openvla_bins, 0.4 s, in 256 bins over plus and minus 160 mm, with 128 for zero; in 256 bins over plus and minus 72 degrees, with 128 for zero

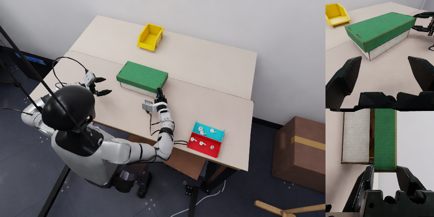R -21 -86 1046, -14 -80 59, 3 -60 -80, 36. L -278 -115 1022, 82 -21 53, 48 75 -46, 77. Camera 937, 0 -50 -86

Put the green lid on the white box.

128 133 132 128 128 128 56 128 128 128 128 128 128 243
